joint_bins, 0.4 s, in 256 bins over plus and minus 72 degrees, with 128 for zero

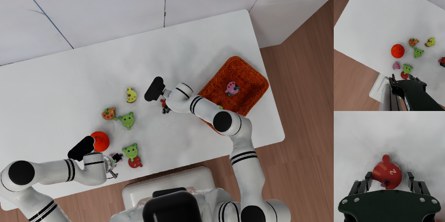R joints 79 104 7 39 109 -47 -7, 408 -86 30, 9 8 -99, 71 -71 1, 60. L joints -78 -66 -5 -119 -79 50 56, 219 176 138, 0 0 -100, 47 -88 0, 62. Camera 198 -24 1417, 13 -3 -99, -22 -97 0

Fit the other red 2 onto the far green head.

128 128 127 129 127 129 129 155 128 128 128 128 128 128 128 255
